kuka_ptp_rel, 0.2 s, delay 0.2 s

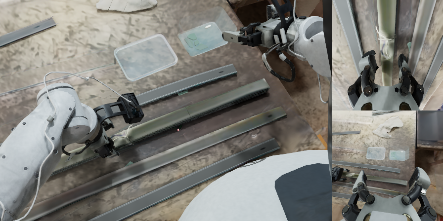R joints -68 -41 79 -135 -49 32 75, 450 -230 274, 79 15 -60, 17 -99 -3, 120. L joints 41 -51 -28 -94 41 -41 -62, 379 118 31, 1 -35 -94, -100 -5 1, 58. Camera 70 195 859, 37 -27 -89, -39 -91 11

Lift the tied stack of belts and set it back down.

L: PTP_REL {A1 0.25, A2 -0.40, A3 0.23, A4 0.77, A5 0.85, A6 -0.07, A7 0.77}
L: GRIP(57.7)
